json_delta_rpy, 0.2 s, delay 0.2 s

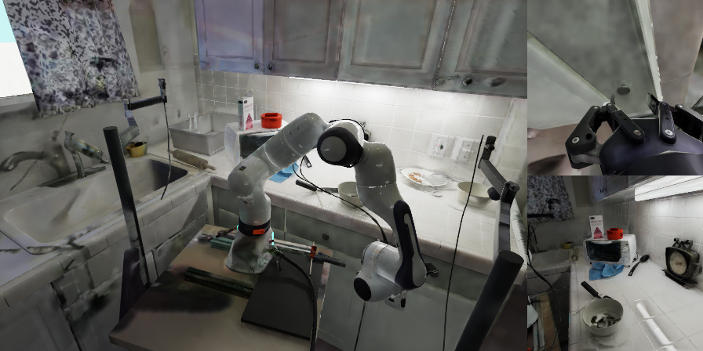R 54 -638 -109, 67 -70 -26, -11 -43 89, 62. Camera -877 -304 676, 86 26 -44, 29 -96 0

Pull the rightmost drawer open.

{"arm": {"grip": 0.70}}
